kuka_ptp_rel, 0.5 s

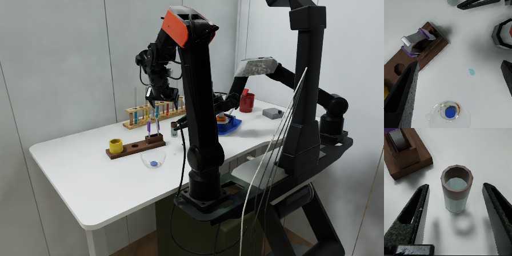R joints 45 149 -80 -46 9 -9, 414 130 47, 51 75 -42, 83 -56 1, 51. L joints -6 97 -58 18 -22 37, 337 230 171, 39 -42 -82, -74 -67 -2, 77. Camera -496 756 501, 73 -57 -39, -61 -79 0

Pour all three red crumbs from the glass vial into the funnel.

R: PTP_REL {A1 0.11, A2 2.44, A3 -3.14, A4 0.62, A5 -0.11, A6 0.05}
R: GRIP(52.5)
L: GRIP(77.6)
